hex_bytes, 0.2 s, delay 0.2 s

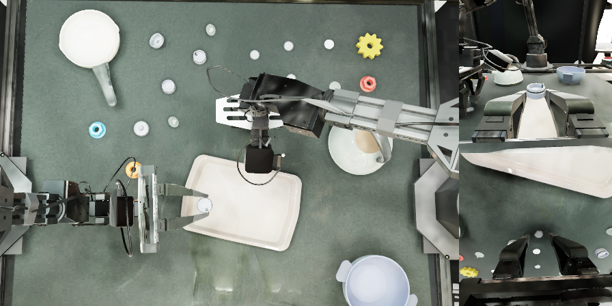R 75 844 167, 0 100 0, -100 0 0, 39. L -26 760 -6, 100 -8 1, 1 0 -100, 25. Camera 856, 3 99 11, 100 -3 0

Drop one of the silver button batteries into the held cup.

7FC8037FE7E780D7F0FFF800800800800800800B3E
